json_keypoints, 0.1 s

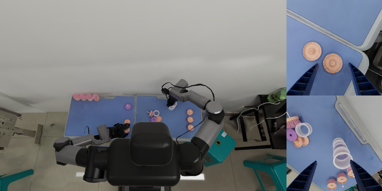R 409 -232 168, 1 1 -100, 74 -67 0, 71. L 215 152 50, 24 -44 -87, -88 -47 0, 65. Camera 19 -4 1364, 36 0 -93, -1 -100 -1
{"right": {"points": [407.9, -233.3, 288.1, 375.1, -201.2, 168.1, 443.2, -262.4, 168.1]}, "left": {"points": [186.2, 204.7, 153.6, 176.9, 132.0, 49.4, 252.1, 172.3, 49.6]}}

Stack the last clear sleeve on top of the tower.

{"right": {"points": [391.6, -207.2, 293.0, 360.5, -172.2, 173.3, 429.3, -233.0, 172.9]}, "left": {"points": [186.2, 204.5, 153.7, 176.8, 131.7, 49.6, 252.1, 172.0, 49.7]}}
